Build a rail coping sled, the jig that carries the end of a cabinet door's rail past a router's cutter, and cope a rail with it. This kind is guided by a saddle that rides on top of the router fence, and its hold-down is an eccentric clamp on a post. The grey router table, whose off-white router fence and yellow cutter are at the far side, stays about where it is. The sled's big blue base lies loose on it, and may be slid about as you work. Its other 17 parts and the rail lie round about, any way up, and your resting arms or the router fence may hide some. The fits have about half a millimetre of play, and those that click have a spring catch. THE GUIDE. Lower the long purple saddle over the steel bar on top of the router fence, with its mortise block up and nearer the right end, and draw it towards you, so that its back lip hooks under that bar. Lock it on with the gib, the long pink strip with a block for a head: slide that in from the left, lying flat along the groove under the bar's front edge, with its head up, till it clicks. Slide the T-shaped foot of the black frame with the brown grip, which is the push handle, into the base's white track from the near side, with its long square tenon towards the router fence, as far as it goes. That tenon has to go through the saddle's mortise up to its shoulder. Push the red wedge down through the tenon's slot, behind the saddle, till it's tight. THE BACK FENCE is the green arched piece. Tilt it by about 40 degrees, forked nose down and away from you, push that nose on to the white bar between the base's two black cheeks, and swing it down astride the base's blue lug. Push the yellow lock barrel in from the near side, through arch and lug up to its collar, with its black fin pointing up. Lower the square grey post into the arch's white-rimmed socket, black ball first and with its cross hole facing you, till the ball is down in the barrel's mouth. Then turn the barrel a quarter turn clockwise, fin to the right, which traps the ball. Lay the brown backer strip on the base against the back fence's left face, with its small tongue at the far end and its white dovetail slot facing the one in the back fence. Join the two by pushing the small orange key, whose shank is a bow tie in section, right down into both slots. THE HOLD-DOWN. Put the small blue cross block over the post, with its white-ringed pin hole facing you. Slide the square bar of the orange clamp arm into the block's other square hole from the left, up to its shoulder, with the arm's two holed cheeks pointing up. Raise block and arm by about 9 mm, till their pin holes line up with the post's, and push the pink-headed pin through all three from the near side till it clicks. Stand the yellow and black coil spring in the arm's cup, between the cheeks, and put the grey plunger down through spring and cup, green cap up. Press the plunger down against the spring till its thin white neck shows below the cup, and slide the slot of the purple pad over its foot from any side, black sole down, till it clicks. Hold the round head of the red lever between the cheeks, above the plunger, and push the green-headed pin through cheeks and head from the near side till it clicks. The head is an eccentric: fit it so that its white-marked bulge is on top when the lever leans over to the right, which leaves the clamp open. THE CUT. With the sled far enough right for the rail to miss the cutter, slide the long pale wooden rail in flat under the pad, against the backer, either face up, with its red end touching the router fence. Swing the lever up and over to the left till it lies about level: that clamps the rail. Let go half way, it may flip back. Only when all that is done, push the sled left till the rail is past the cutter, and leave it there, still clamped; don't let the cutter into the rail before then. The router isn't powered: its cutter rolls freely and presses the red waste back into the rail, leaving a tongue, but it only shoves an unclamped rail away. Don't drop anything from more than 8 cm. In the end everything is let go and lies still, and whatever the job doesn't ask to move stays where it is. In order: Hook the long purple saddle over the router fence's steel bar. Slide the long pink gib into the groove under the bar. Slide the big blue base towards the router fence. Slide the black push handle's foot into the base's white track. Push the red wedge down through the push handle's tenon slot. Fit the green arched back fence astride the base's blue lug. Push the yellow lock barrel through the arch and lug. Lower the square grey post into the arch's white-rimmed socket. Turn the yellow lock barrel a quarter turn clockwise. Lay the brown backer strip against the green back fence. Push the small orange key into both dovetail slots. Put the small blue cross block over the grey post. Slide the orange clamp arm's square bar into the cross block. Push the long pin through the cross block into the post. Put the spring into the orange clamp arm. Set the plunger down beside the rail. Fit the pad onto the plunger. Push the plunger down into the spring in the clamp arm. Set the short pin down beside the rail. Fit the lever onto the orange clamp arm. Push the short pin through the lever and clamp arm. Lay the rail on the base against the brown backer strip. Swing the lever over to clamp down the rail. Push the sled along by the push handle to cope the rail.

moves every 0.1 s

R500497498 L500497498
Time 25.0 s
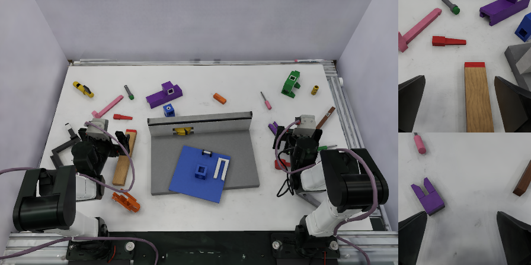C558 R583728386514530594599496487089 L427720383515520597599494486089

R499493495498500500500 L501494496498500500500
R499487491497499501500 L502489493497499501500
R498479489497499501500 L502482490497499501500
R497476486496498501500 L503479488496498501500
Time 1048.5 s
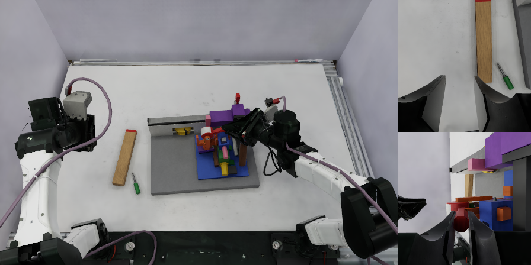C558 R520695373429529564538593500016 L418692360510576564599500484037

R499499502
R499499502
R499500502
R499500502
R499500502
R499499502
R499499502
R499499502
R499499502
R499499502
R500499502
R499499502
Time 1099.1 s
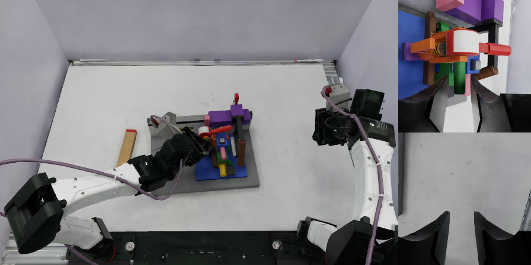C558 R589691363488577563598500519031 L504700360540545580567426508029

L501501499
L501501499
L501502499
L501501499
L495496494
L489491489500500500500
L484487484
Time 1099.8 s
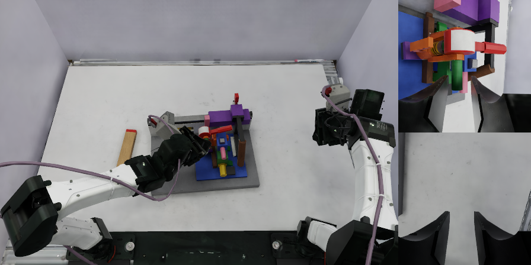C558 R589691363488577563598500519031 L503697359541544580566425507030

L482488481
L480497485498499504500
L479506488497499507500
L471517496497499512500
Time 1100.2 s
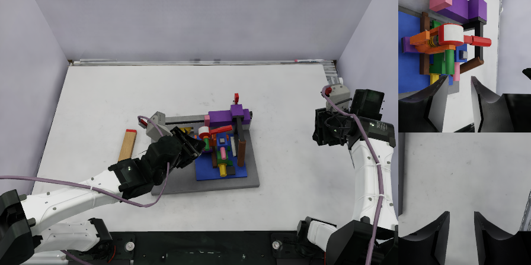C558 R589691363488577563598500519031 L499690355542542581564424506030

L464523501498499516500
L456527504499500519540
L451528505499501521540
L454527503499503521531
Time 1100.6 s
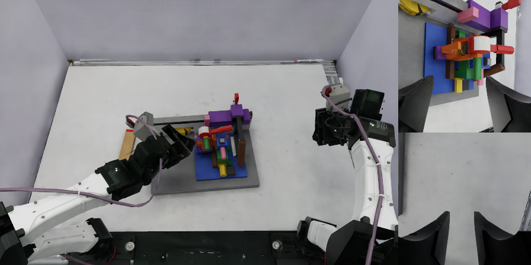C558 R589691363488577563598500519031 L486694356534546582573432507069

L456527499498505522505
L457529497497507522500
L456530495496507523500
L455531492496507523500
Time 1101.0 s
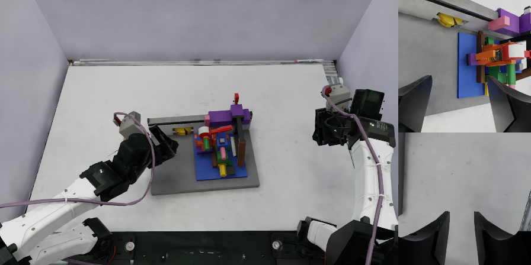C558 R589691363488577563598500519031 L474697357528550582582443507072

L455531490496508522500
L457531488495508521500
L457531486494508521500
L459530484493509521500
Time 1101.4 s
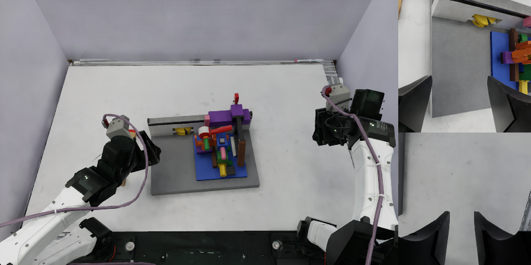C558 R589691363488577563598500519031 L459703355520555581592460505072

L465529484493509519500
L465531482493510519500
L465532479492510519500
L472528482492509516500
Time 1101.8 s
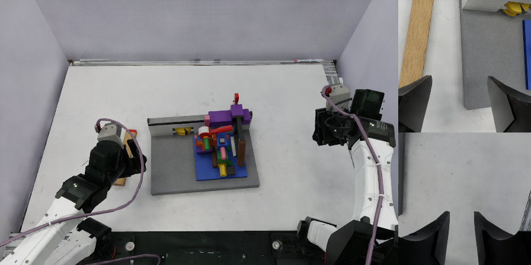C558 R589691363488577563598500519031 L447708351513559579597475502072

L473527480492509515500
L474528479492510515500
L472531477491510515500
L474531476490510515500
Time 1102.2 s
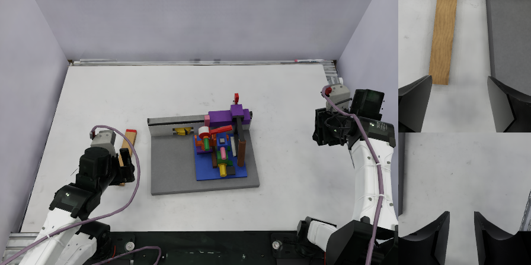C558 R589691363488577563598500519031 L438713347508563577599488500072

L484523482492509511500
L489520484493509509500
L491521485492508508500
L491519486493507506500
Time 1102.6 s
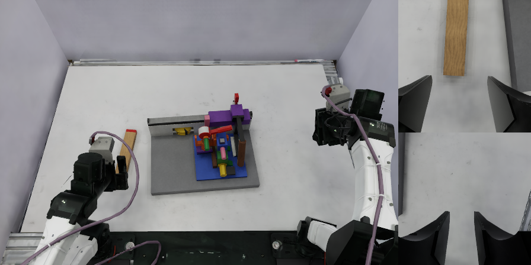C558 R589691363488577563598500519031 L433716343506566575600497495072

L493519488494506505500
L495518490494506504500
L498517492494505503500
L500516495495504502500
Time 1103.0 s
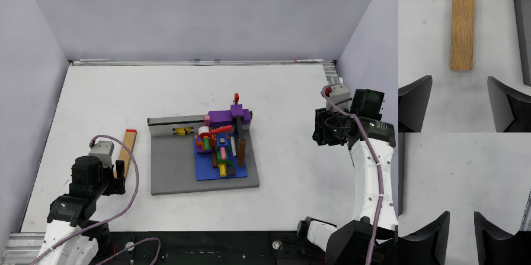C558 R589691363488577563598500519031 L431719341505567574600501493072

L501516498496504501500
L502516499496503500500
L502513502497503499500
L503509504
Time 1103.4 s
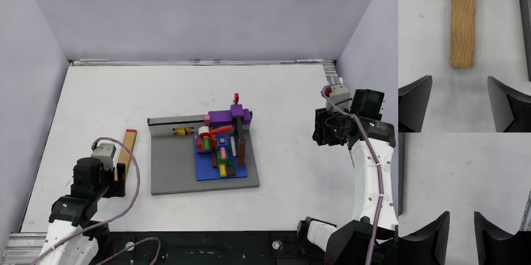C558 R589691363488577563598500519031 L430723340505569572600502492072

L503507504
L503507503
L503506503
L503506503
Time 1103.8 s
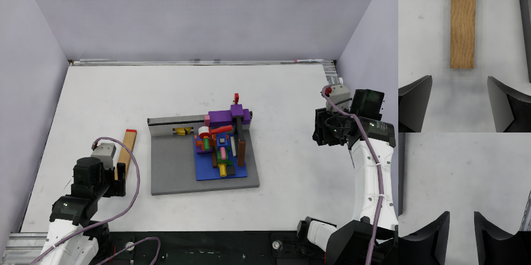C558 R589691363488577563598500519031 L431723341505569572600501491072

L503505502
L503506502
L503505501
L502505501
L502506501
L503505501
L503505501
L503506501
L502505501
L502505501
L503506501
L503505501
L503506501
L503505501
L502505501
L503505501
L503505501
L503505501
L502505501
L502505501
L502505501
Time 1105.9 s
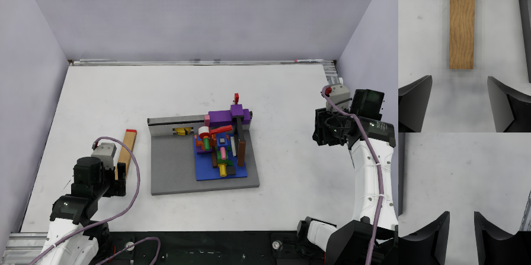C558 R589691363487577563598500519031 L431723341506570572600501491072

L502505502
L502504502
L502504503
L502504502
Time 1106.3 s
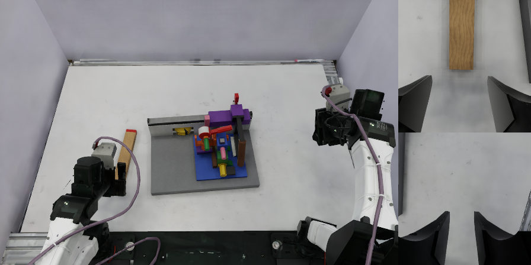C558 R589691363487577563598500519031 L431723341506570571600501491072

L502503502
L502503502
L502503501
L502503501
L502503501
L502503501
L502503501
L502503501
L502503501
L502503501
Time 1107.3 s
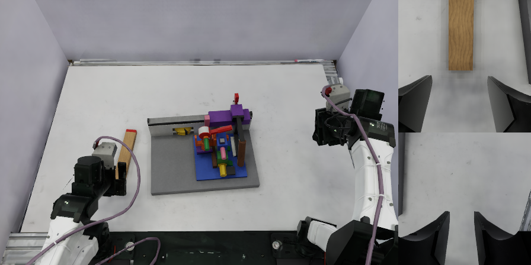C558 R589691363487577563598500519031 L431724341506570571600501490072

L501503501
hold
hold
hold
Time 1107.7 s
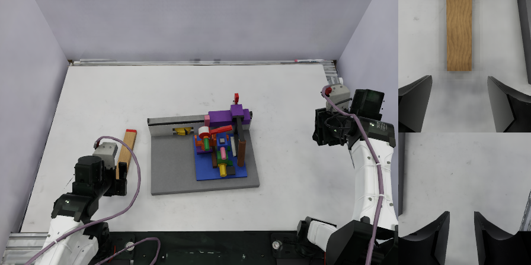C558 R589691363487577563598500519031 L432724342507570571599500489072

hold
L500506502500500501488
L500512505500500501488
L500517507501500501491
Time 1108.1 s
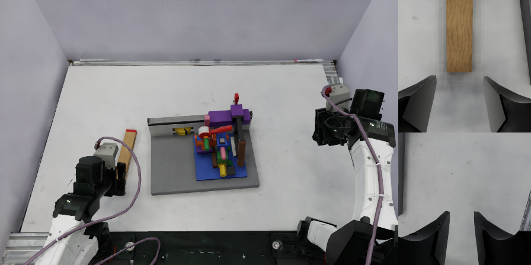C558 R589691363487577563598500519031 L431727342507571570599500489061

L500517509
L500512511503500501500
L501507512504500501500
L501505512504500501500
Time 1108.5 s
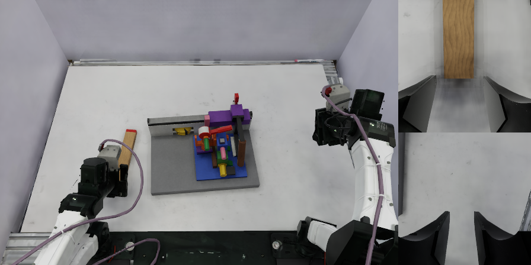C558 R589691363487577563598500519031 L432733343507572569599501489061

L501504511504500501500
L500502509504500501500
L500501508503500501500
L500502508503500501500
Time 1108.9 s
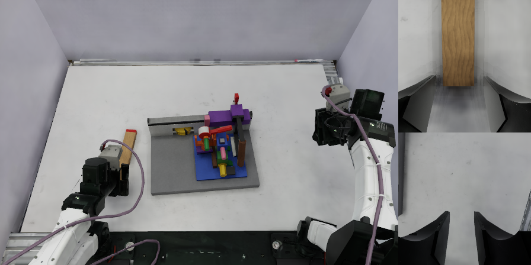C558 R589691363487577563598500519031 L432735345507571570599501489061

L500502507
L500503505
L500502505
L500500506
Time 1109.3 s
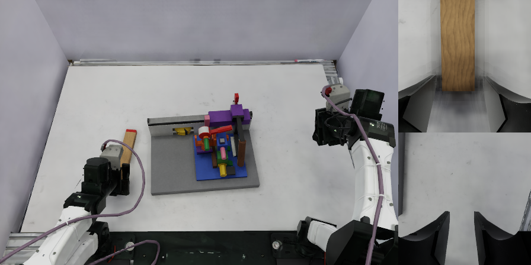C558 R589691363487577563598500519031 L432736346507571570599501489061

L500501505
L500500504
L500499503
L500498502
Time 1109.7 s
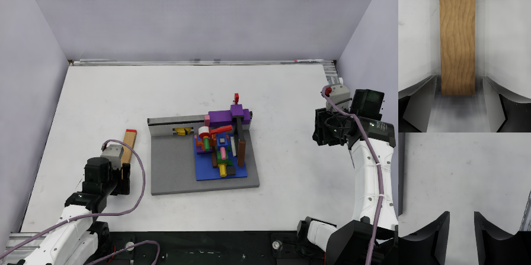C558 R589691363487577563598500519031 L432737347507570571599501489061

L499498502
hold
hold
L499499501501499501460
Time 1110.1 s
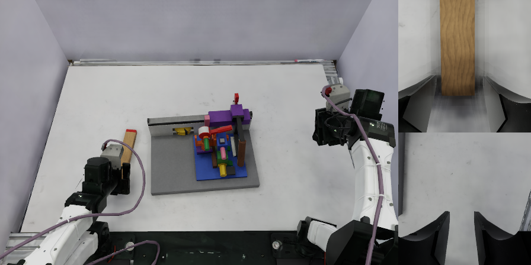C558 R589691363487577563598500519031 L432737347507570571599501489055

L500499501501499501460
L500499500501499501460
L500499500500499500464
L499499500500499500463
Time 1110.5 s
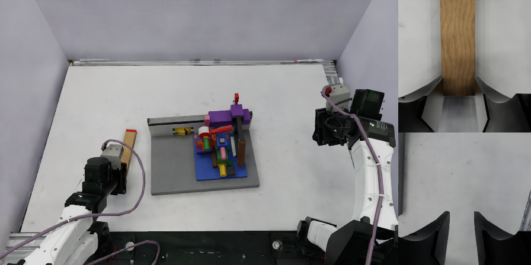C558 R589691363487577563598500519031 L432737347507570571599501489038

L499499500500499500463
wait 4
L500493500
L500486500
L500479499
L499472500
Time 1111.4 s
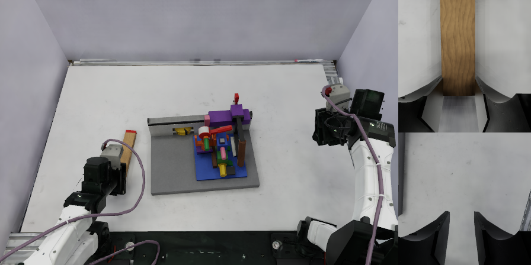C558 R589691363487577563598500519031 L432736346507571570599501489038

L500470499500500501490
L500471497501500502490
L502475487500501504490
L503477479498501505490
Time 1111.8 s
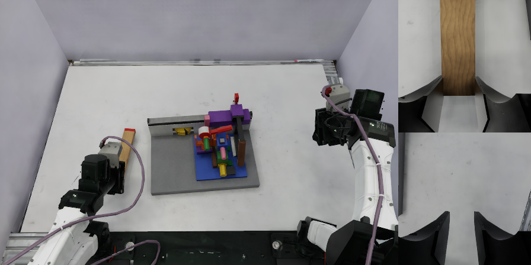C558 R589691363487577563598500519031 L432730344507572569599503487038

L508475472497501506490
L510474468495499507490
L512475468495497507490
L509479470494494507490
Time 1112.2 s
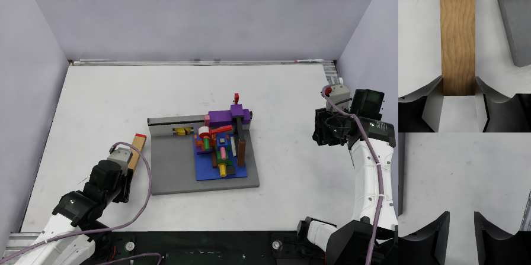C558 R589691363487577563598500519031 L440723335510574566597508477038

L506482474495490507490
L506482478496488507490
L510482481499487506490
L513480483501487505490
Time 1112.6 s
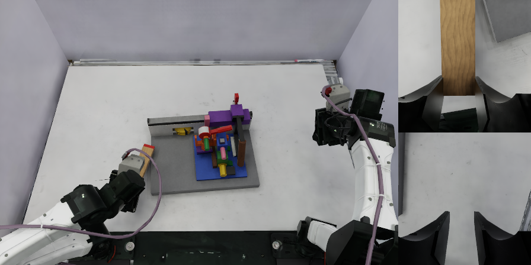C558 R589691363487577563598500519031 L447720326506580560596512474038

L518480485503487504490
L523479487504486504490
L514482494505487502490
L516483496506487501490
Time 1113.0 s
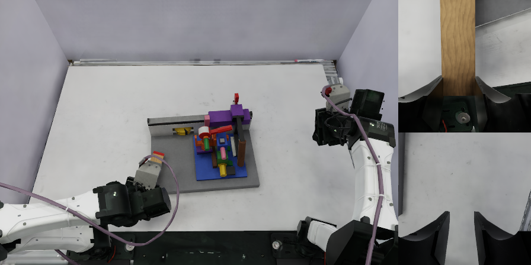C558 R589691363487577563598500519031 L456718320500582557596517477038

L519484495507488500490
L526481494508491501490
L534482494508492501490
L533486496508491501490
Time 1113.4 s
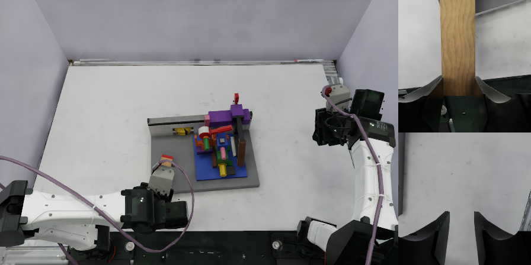C558 R589691363487577563598500519031 L468716315497582558597517482038

L534485496509491499490
L535485497510491498490
L535487497510492498490
L529488499510493499490
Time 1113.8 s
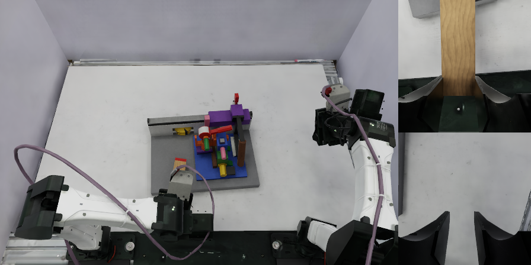C558 R589691363487577563598500519031 L482716311496581559598513488038

L529488500511492498490
L530489500512492498490
L522489503511494499490
L522490504511494498490
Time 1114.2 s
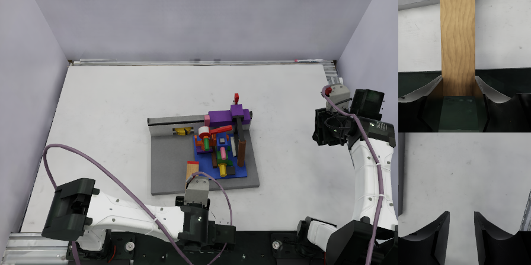C558 R589691363487577563598500519031 L493717308496579561599509494038

L521490504511494497490
L517488505511495498490
L517490506511495498490
L513491507511495499490
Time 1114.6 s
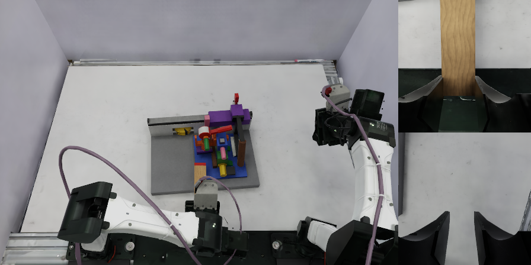C558 R589691363487577563598500519031 L502718306497577563600504499038

L511490508511495499490
L508492510511496499490
L503494513510496500490
L501493514509497500490
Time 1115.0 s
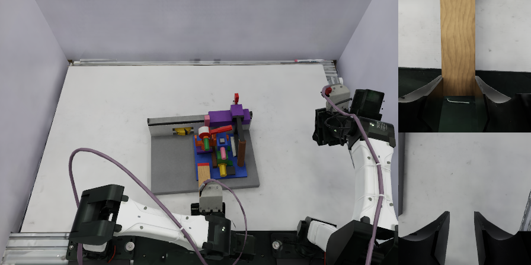C558 R589691363487577563598500519031 L505719306497576565600501504038

L501494514509498501490
L500495513508499501490
L499496515508499501490
L497496515508500501490
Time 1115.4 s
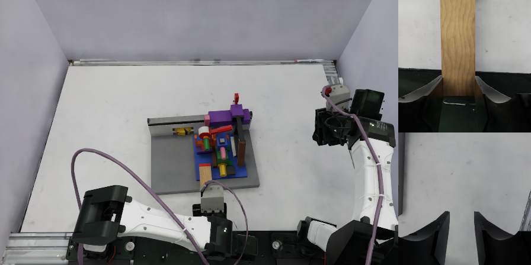C558 R589691363487577563598500519031 L507720306498576565600499504038

L495497516508500502490
L492499517508500504490
L490497516508500505490
L490495515508500505490
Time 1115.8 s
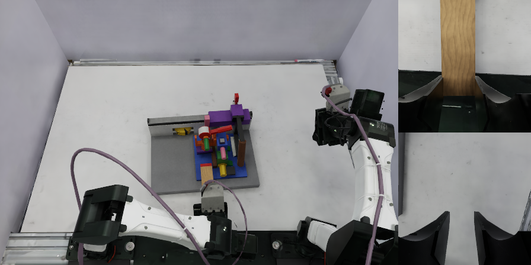C558 R589691363487577563598500519031 L508722307500576565600496505038

L490494514508500505490
L489494514508500506490
L489494514508500506490
L488494514508500506490
L489494514508500506490
L488494514508500506490
L489494514508500506490
L489494514508500506490
L489494514508500506490
L489494514508500506490
L489494514508500506490
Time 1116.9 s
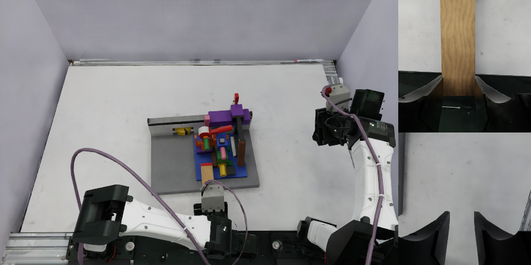C558 R589691363487577563598500519031 L508721308500575566600496505038

L489495513507500506490
L490496510506500505490
L492497506504500504490
L494498503503501503490
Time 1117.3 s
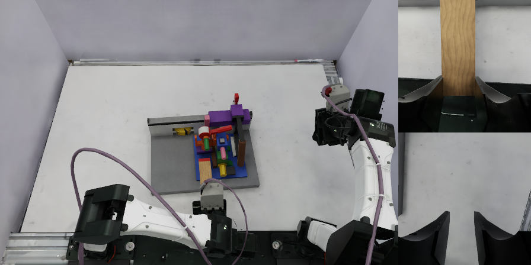C558 R589691363487577563598500519031 L507721310497572569600498505038

L495498502502501503490
L495499502502501503490
L495499502501501503490
L495499501
L495499501
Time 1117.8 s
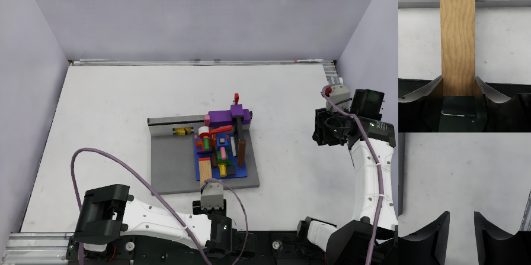C558 R589691363487577563598500519031 L507720310497572570600499505038

L495499501
L495499501
L495499501
L496499501
L497499501
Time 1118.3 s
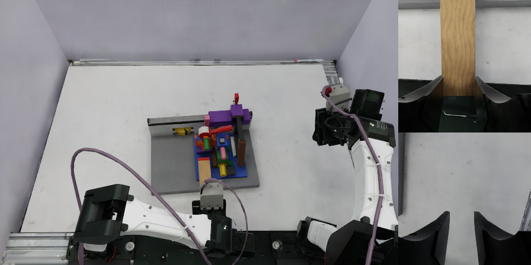C558 R589691363487577563598500519031 L506720310497571570600500505038

L498499501
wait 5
L500502502
L501505503
L502507505
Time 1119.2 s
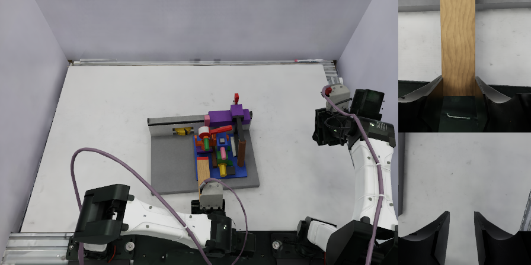C558 R589691363487577563598500519031 L505721311495571570600503504038

L505508505499499499490
L508508505
L509509504499499497490
L509510504499499497490
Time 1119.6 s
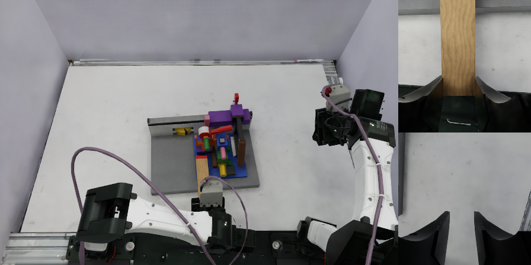C558 R589691363487577563598500519031 L505722313494571570600504505038

L509510504499499497490
L509509503499500497490
L509509503498500497490
L509508502498500497490
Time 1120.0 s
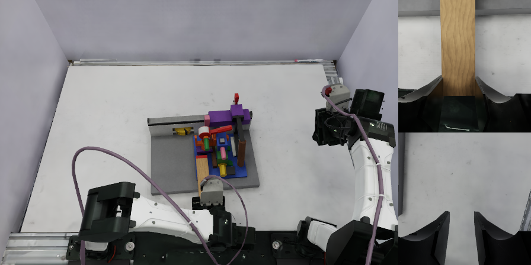C558 R589691363487577563598500519031 L505724314493571570600504506038

L509506501498500497490
L508505499499500497490
L507505498499500497490
L507504498499500497490
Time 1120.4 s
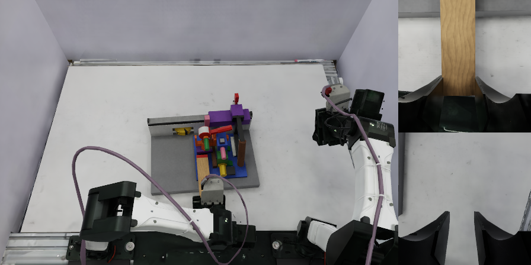C558 R589691363487577563598500519031 L505725315493571570600504506038

L507504498
L507503498499500497490
L507503498499500497490
L507503498
L507503498
L507503498
L506503498
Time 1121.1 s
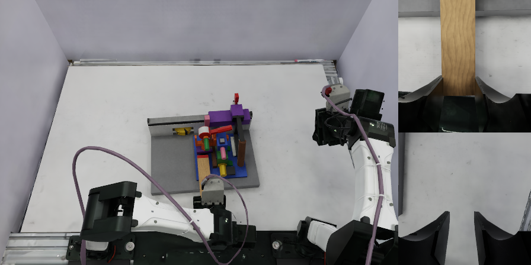C558 R589691363487577563598500519031 L506726315494571570600503506038

L504502498
L503501498
L501501498
L500501498
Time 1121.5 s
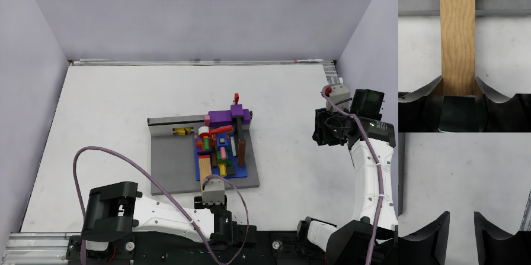C558 R589691363487577563598500519031 L507726315495571570600501506038

L500500498
hold
L499500498
L499500498
L499500498
L500500498
L499500498
hold
hold
hold
L500501499
L501502500
L501502500
L502502501
L501502501
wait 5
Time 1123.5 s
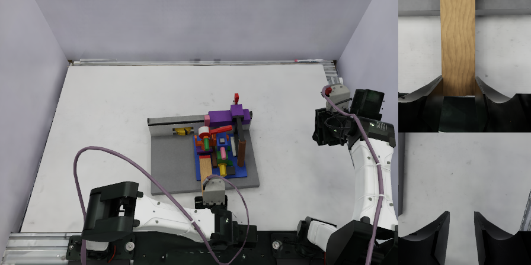C558 R589691363487577563598500519031 L508726315495571570600501506038

hold
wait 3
L501503499
L502504499
L502505501
